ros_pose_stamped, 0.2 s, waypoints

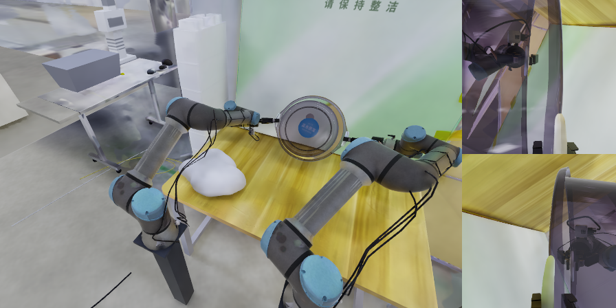R 816 -332 170, 18 97 -19, -83 25 50, 20. L 835 58 175, 22 -97 15, 82 10 -56, 20. Camera -330 -189 886, 69 33 -64, 43 -90 -1
right_pose: {position: {x: 0.8155, y: -0.3319, z: 0.1702}, orientation: {x: -0.318, y: 0.703, z: 0.522, w: 0.364}}
right_gripper: {position: 0.0197}
left_pose: {position: {x: 0.8352, y: 0.0585, z: 0.1749}, orientation: {x: 0.240, y: 0.608, z: -0.627, w: 0.424}}
left_gripper: {position: 0.0197}

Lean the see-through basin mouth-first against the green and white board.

right_pose: {position: {x: 0.8171, y: -0.3312, z: 0.1681}, orientation: {x: -0.310, y: 0.706, z: 0.528, w: 0.355}}
right_gripper: {position: 0.0003}
left_pose: {position: {x: 0.8382, y: 0.0604, z: 0.1682}, orientation: {x: 0.233, y: 0.615, z: -0.629, w: 0.415}}
left_gripper: {position: 0.0000}
